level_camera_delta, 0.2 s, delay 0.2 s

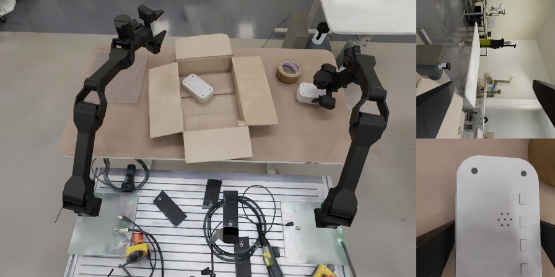R 446 862 641, -37 91 21, 18 -15 97, 74. L -186 680 854, 62 7 78, 4 -100 6, 86. Camera 904, -1 90 44, 100 1 0

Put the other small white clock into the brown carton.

R500473500501500499493 L498500501500500500500
